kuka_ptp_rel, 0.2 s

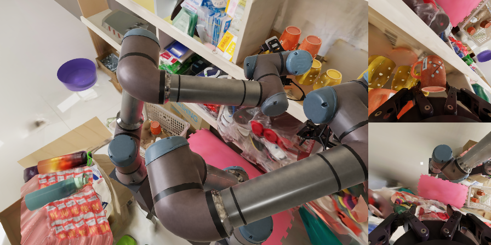R joints 45 -125 105 -70 -90 -45, 253 -344 1077, 0 0 -100, -1 100 0, 88. L joints 31 -74 81 -104 -41 -80, 606 -91 1061, 70 31 -65, -41 91 0, 66. Camera -248 -144 1723, 49 28 -82, 49 -87 0

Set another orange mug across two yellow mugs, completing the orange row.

L: PTP_REL {A1 -0.19, A2 -1.67, A3 0.92, A4 -5.57, A5 -3.05, A6 9.01}
L: GRIP(24.8)
